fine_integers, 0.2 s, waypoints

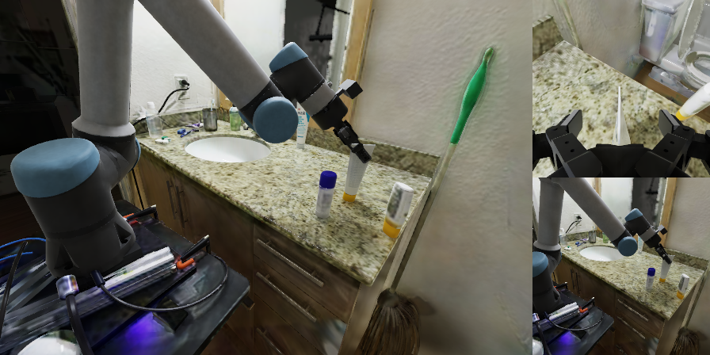R 533 -326 138, 41 -57 -71, -81 -59 0, 85. Camera -20 -508 328, 66 60 -45, 68 -73 2
53283,-32625,13836,23310,-11890,9655,8493

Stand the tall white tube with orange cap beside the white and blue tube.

53428,-32636,13959,23277,-11878,9717,8494
